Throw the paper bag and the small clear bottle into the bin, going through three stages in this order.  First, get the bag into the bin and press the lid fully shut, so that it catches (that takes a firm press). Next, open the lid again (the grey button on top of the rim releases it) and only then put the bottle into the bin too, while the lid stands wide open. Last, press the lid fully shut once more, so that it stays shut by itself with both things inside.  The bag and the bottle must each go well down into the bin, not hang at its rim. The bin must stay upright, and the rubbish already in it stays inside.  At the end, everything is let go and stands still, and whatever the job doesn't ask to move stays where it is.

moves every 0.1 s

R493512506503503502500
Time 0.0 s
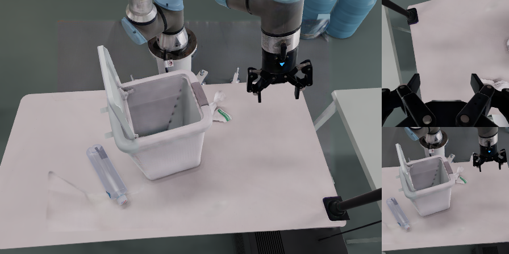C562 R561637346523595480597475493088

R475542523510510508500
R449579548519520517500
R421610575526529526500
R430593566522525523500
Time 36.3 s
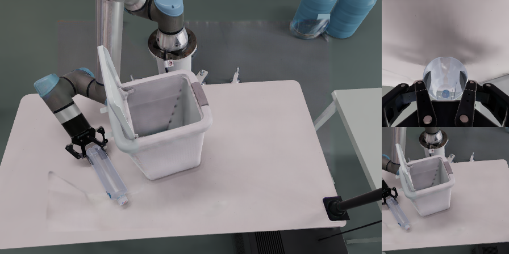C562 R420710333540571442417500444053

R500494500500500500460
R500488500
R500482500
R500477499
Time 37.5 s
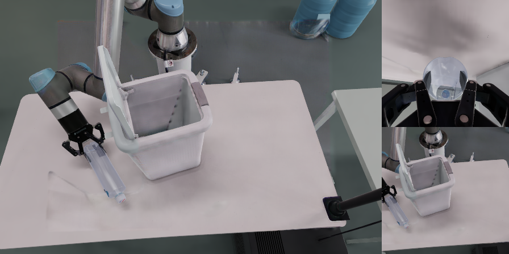C562 R420703333540571442417500444053

R500498499
hold
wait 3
R498496497
R495485489499499502490
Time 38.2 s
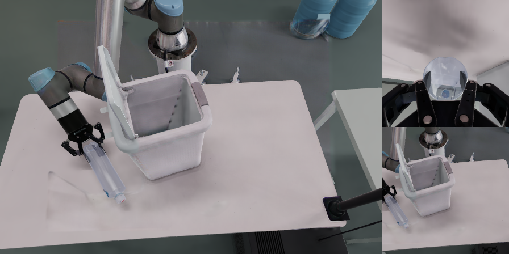C562 R420703333540571441417500444053

R490466477498497505490
R485440463496496509490
R481412452494494513490
R479382445492493517490
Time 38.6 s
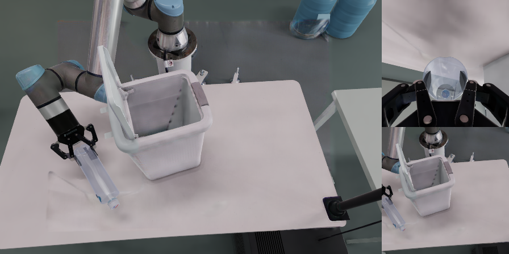C562 R416690325537572441419493442053

R484401456493494514490
R485379458492493516490
R488356463491492518490
R491380473493493515490
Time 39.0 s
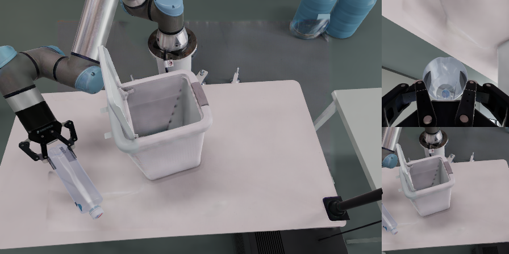C562 R412661314530572438425478438053

R495353479492493517490
R498390488494495513490
R502362497493494516490
R502394501494495512490
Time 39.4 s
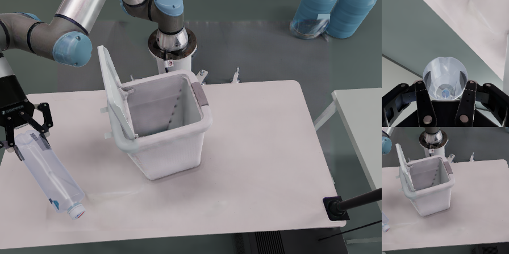C562 R411630309524572435432465436053

R507364512493494515490
R506395512495495512490
R511368525494494515490
R509399522495495512490
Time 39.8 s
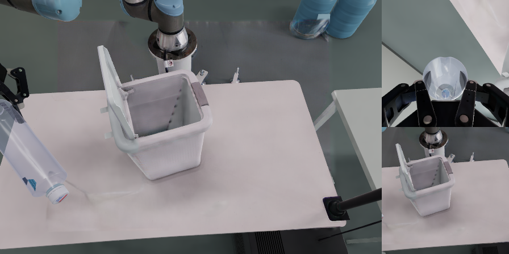C562 R413601312519571433439455435053

R514375537494495515490
R512405531495496511490
R516385547494495513490
R520375561494495515490
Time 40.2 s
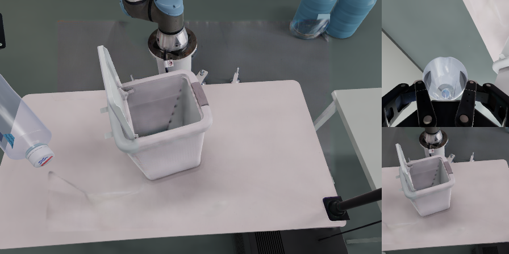C562 R416574320514570430447446435053

R517399552495496512490
R519397561495496513490
R519407563495496512490
R518416561496496511490
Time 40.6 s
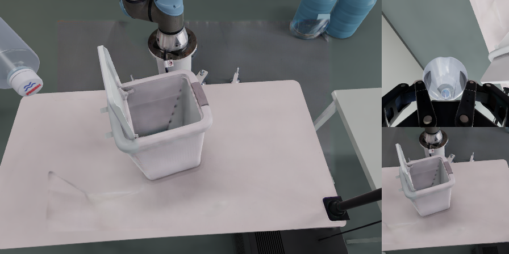C562 R421549334509568427456438436053

R515434551497497509490
R510456536498498506490
R506475521499499504490
R503488511
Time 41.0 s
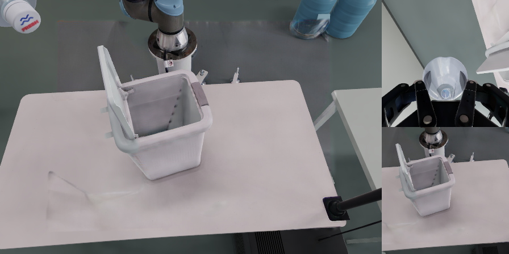C562 R424536344507567426461434436053

R502495505
R501498502
hold
hold
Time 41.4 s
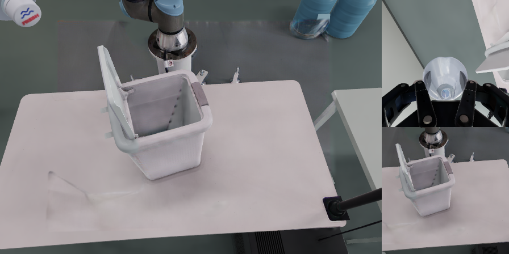C562 R424535345506567426461433436053

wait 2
R507510498503500499490
R527534493511501497490
R556567491523502497490
R586601495535504498490
R576588498531503500490
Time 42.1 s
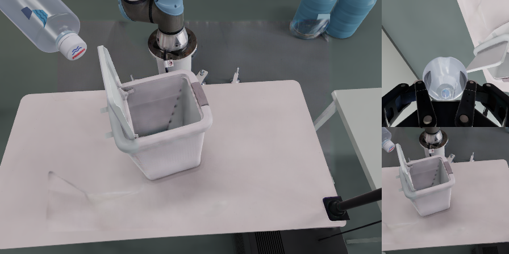C562 R435548343507578438459445427053

R590603511537504505490
R566576512528502506490
R575585524532502512490
R576586534532501517490
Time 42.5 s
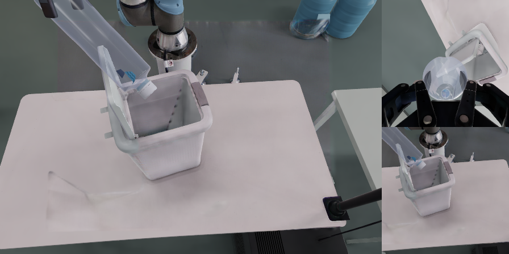C562 R454570345502592461459465416053

R574582540531501521490
R560566537525500520490
R540544527516500515490
R523526517509499510490
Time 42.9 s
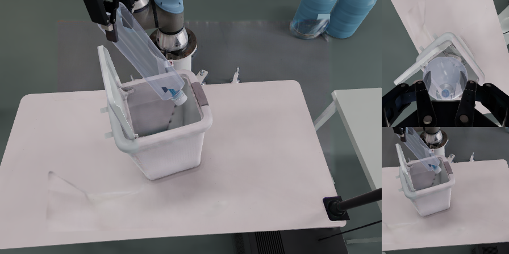C562 R470586354488598482463479409053

R511514509505500505490
R505507505502500502490
R502504502
R501502501
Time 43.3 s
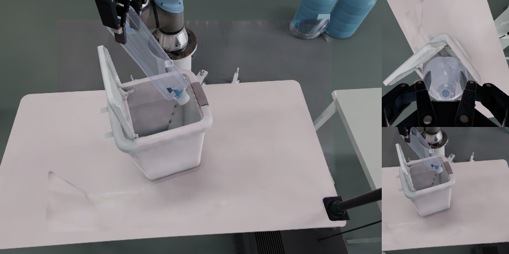C562 R472588355485598485464480409053

hold
hold
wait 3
R506538486507503503490
R519623468522510511490
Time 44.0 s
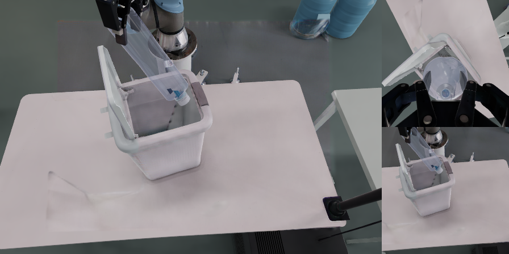C562 R472591354484598486463481409053

R519621468522510511490
R516604475518508510490
R518650481525511517490
R513619488520509514490
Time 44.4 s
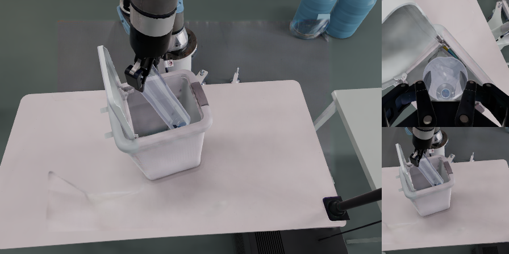C562 R477621347475597506457494410053

R512633495522510516490
R508597499516507512490
R505566501511505508490
R503538502506502505490
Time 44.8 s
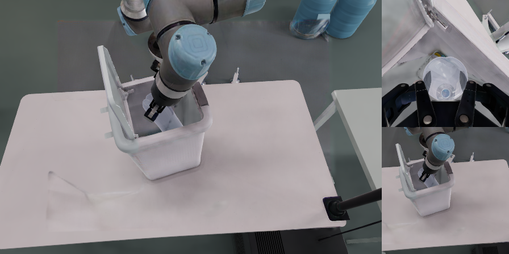C562 R479646346466591522451503413053

R501520501503501503490
R501510501
R500505500
R500503500
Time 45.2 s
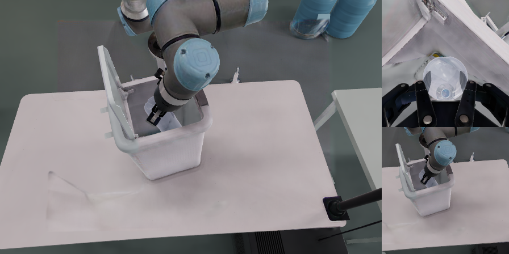C562 R479650346464590524450503413053

hold
hold
hold
hold
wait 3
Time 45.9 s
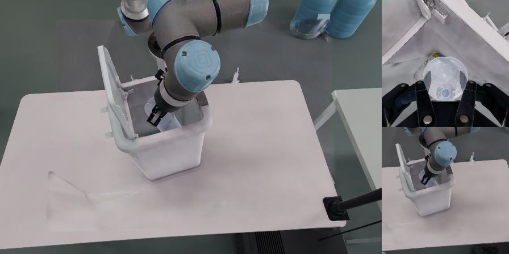C562 R479650346464590524450503413053

R500498500500500500525
R500498500500500500525
R500497500500500500525
R500497500500500500525
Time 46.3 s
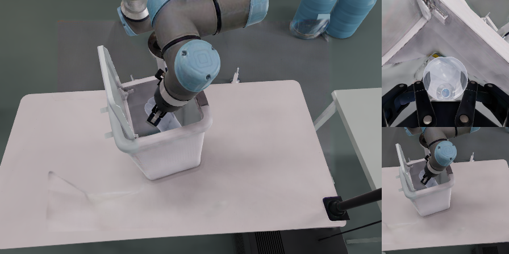C562 R479650346464590524450503413064

R500498500500500500521
R500499500500500500506
hold
hold
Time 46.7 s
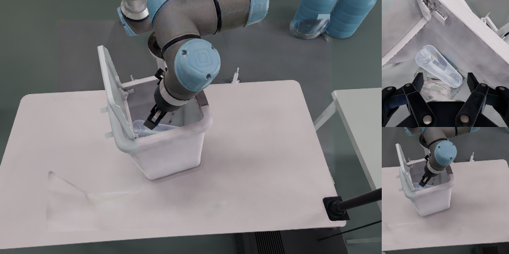C562 R479649346464590524450503413077

hold
R500492497499498498500
R500470489496494494500
R499438479492487489500
R495402471488480485500
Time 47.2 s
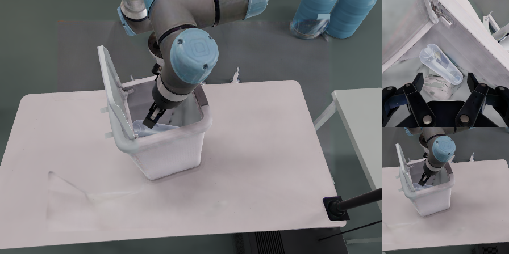C562 R479643344467592520455503411077

R491370469483474482500
R491391477486478486500
R487378483483475487500
R484376492482474489500
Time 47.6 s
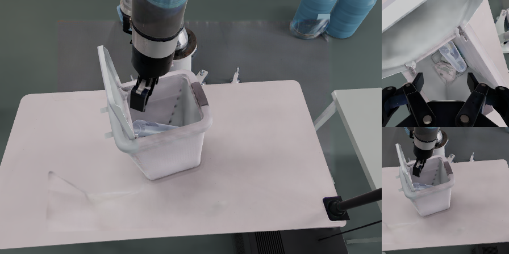C562 R477615337477597502473496404077

R482377498481474491500
R484396502484478493500
R488427503489485496500
R492456503493491497500
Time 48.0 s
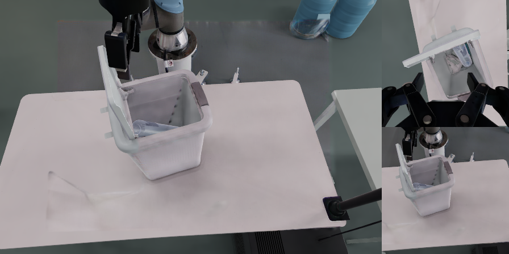C562 R473589337485598485491483402077

R496477502496496499500
R498489501
R499495501
R499498500
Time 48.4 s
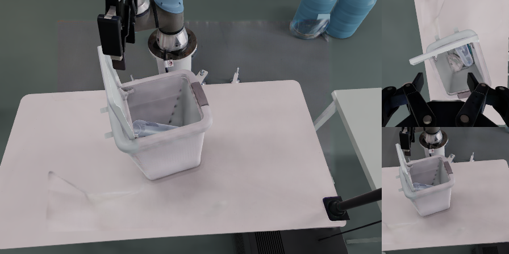C562 R473585337486597482493481402077

hold
hold
hold
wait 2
R495501498502495498474
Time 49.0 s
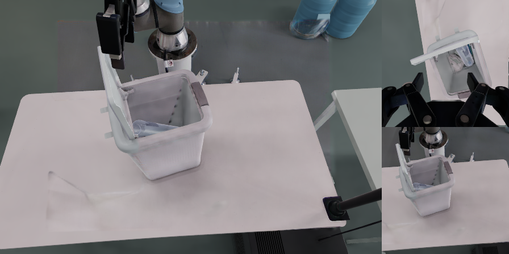C562 R472585337486597482493481402077

R489501497503491497474
R485501495503486495474
R486501495503487496490
R484501494503486495461
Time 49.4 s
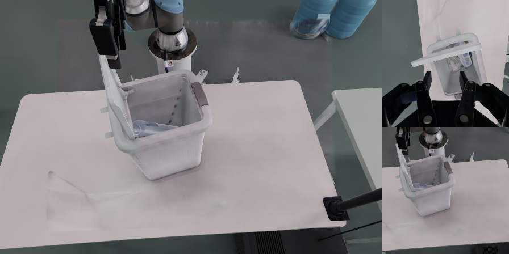C562 R469585337490598483502483402052

R483501494503485495474
R481501493503484495474
R484501494503486496474
R484501494503486496461
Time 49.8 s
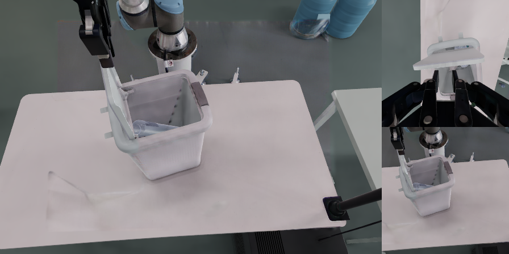C562 R465585335496599484513485402026

R483501494503485495475
R481501493504483495475
R484501494503486495475
R484505494503490497487
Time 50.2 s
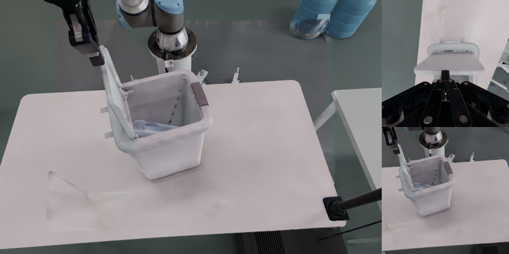C562 R461585334502599486525486404001

R484508494503494498500
R484512494503497499500
R486511495503499500500
R489515496
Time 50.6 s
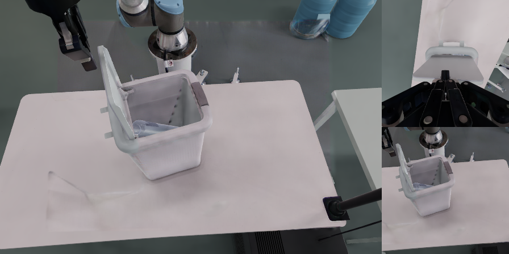C562 R457587333503599489528488405001

R491518496503500501500
R493520497503500501500
R499522498504500501500
R504522500504499501500
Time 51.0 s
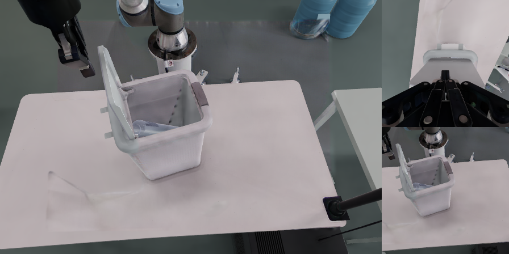C562 R455591333502600491528491404001

R507519501503499501500
R513514503
R517508505502500500500
R521504506
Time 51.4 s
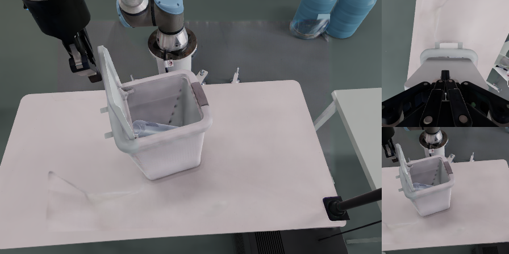C562 R457595333502600493529493404001

R523502507
R524501507
R525501508
R521501506
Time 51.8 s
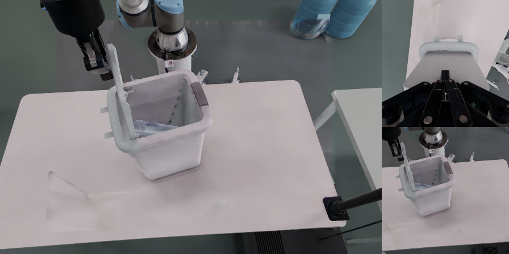C562 R463595335502600494528494404001

R521502506501500501500
R521503506
R522504507
R523505507
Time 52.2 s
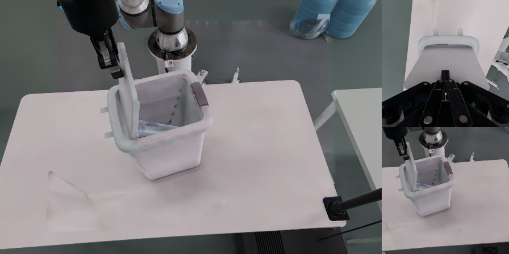C562 R468596336501600495528494404001

R523505507
R524506507501500500500
R519505506
R519506506
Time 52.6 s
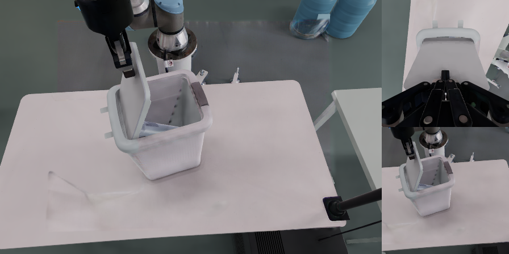C562 R473597338501600495528495404001

R519508506
R520509506501499500500
R521510507
R522511507
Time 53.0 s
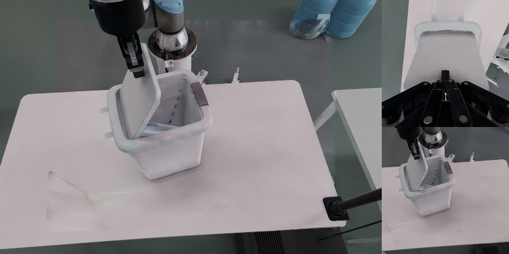C562 R477599339501600496528496404001

R522511507501500500500
R518509506
R517511505
R517512505
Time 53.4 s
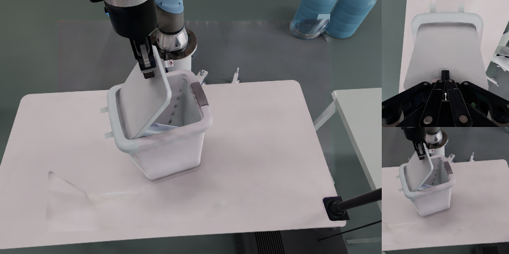C562 R482602340501600496528496404001

R518514505501500500500
R518515506
R519516506
R519516506501500501500
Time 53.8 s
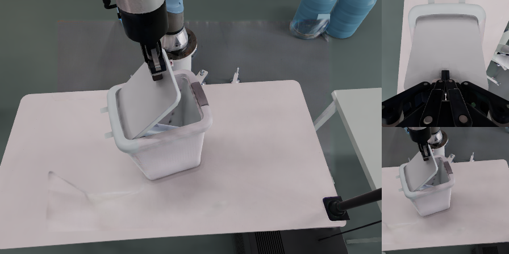C562 R486605341501600497528497404001

R516513505
R514514504
R514516504
R514517504501500500500
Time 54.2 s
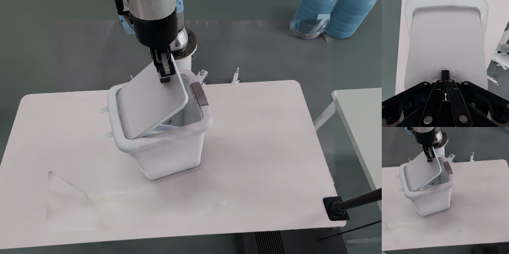C562 R489609342500600498528498404001

R514519504
R514520505
R514520505502500500500
R512517504
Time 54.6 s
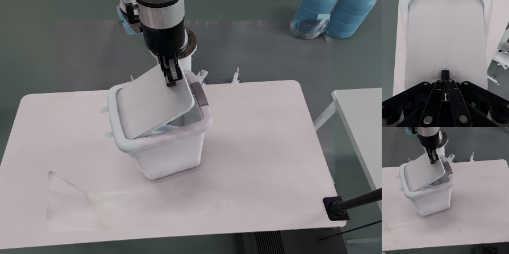C562 R492613343500600498528498404001

R511517504
R510518503
R510520503
R510522503
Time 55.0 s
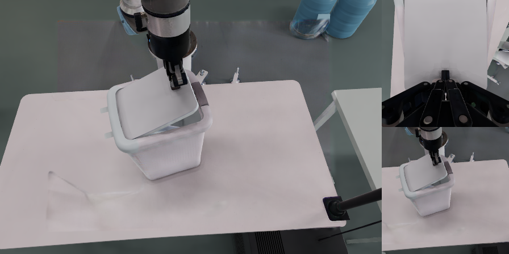C562 R494618344500600499528499404001

R511522503
R509519503501499500500
R509519503
R508520503
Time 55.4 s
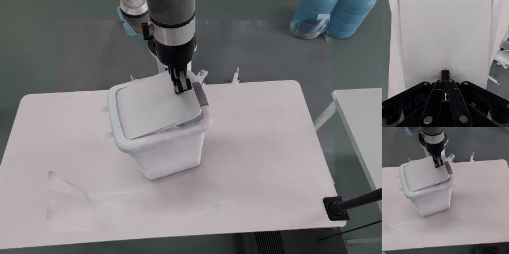C562 R496622345500600500529500404001

R508520502
R506519502
R505518501
R503516501
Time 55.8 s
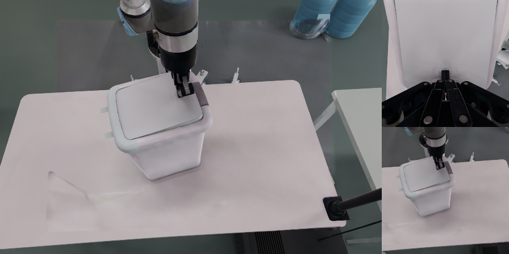C562 R498627345500600500529500404001

R503514501
R502512501
R501511501
R501508501
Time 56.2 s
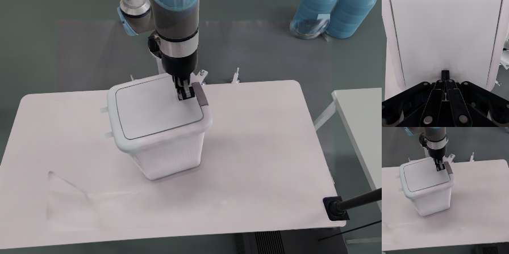C562 R498630345500600500529500404001

R501506501
R501503501
R501502501
R501496501
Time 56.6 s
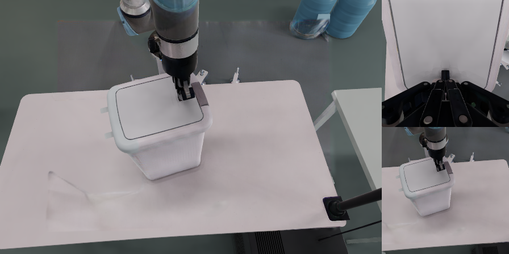C562 R498630345500600500529500404001

R501490501
R501484501
R502479500500500500540
R502478499500500500540
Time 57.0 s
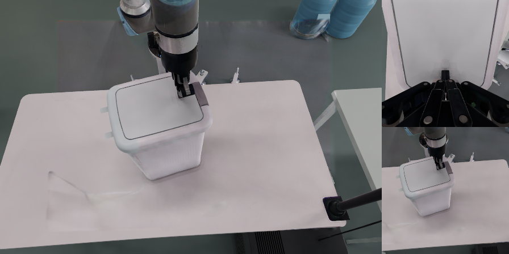C562 R498627345500600500529500404001

R502477499500500500540
R502476499501500500540
R501481500501500500540
R501481500501500500540
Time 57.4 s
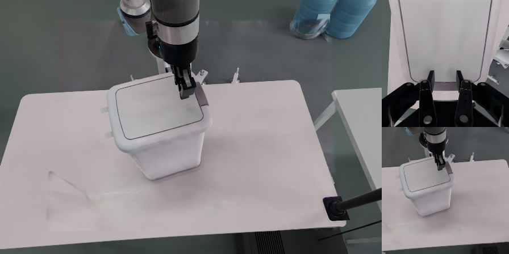C562 R498621345500600500529500404041

R501481500500500500540
R501479500500500500540
R501478500500500500538
R501482499500500500524
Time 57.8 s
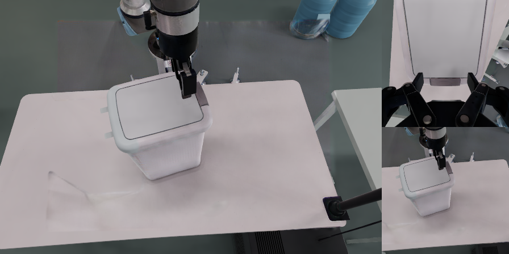C562 R498616345500600500529500404079

R501487499500500500510
R501493499500500500507
R501497499
R501499500
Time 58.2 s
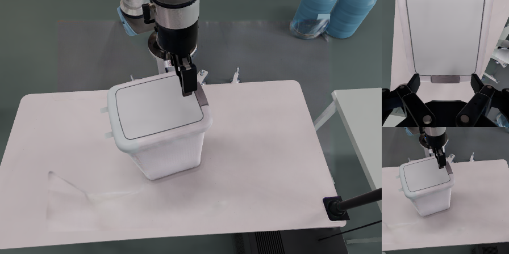C562 R498614345500600500529500404088

hold
hold
hold
hold
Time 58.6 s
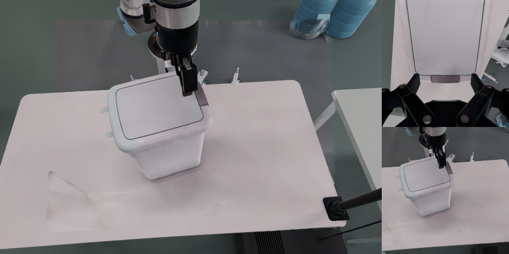C562 R498614345500600500529500404088

hold
hold
hold
hold
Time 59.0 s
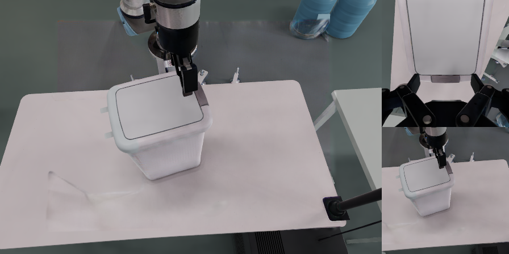C562 R498614345500600500529500404088

hold
hold
hold
hold
